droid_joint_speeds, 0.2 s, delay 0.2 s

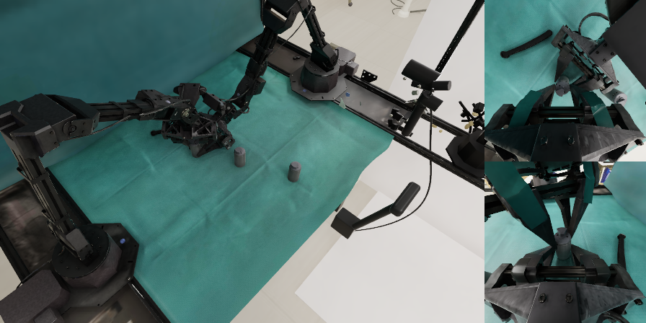R joints -13 32 32 -16 -45 8, 86 64 23, 3 94 -34, 100 -4 -1, 34. L joints 8 10 24 14 40 -43, 87 62 61, 18 -25 -95, -76 -65 2, 34. Camera -445 408 775, 42 -44 -80, -73 -69 0

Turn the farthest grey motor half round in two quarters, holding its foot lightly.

[0.00, -0.01, 0.01, 0.02, 0.03, -0.01, 0.27, -0.01, 0.00, 0.00, 0.01, 0.01, 0.00, 0.37]
